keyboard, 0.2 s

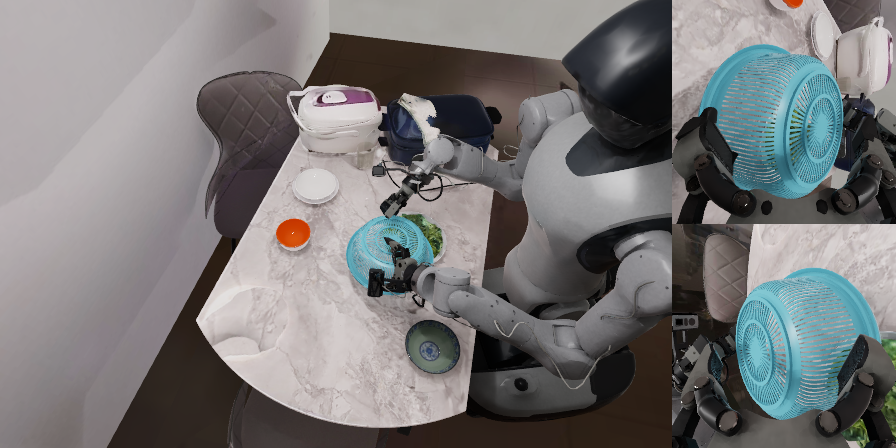R 143 956 711, -64 53 -56, 7 76 65, 121. L 131 961 560, -54 54 64, 4 -75 66, 121. Camera 1158, 0 81 58, 100 0 0

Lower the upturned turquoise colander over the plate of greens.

R> d18 w20 L> d17 f1 w20
